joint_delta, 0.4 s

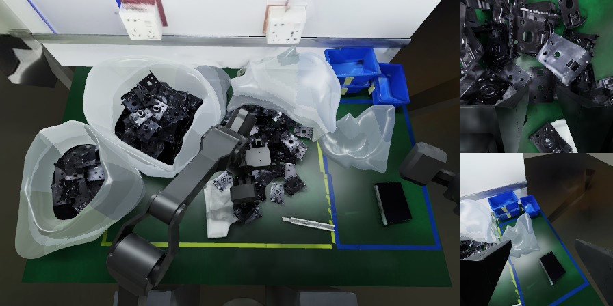R joints -25 69 79 -49 -1 0, 312 -374 302, 70 -31 -64, -41 -91 -1, 86. L joints -29 124 93 -47 20 55, 371 -37 26, 0 -38 -92, -100 -8 3, 36. Camera 153 15 761, 35 0 -94, 1 -100 0

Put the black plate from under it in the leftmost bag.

L501505493511500499499
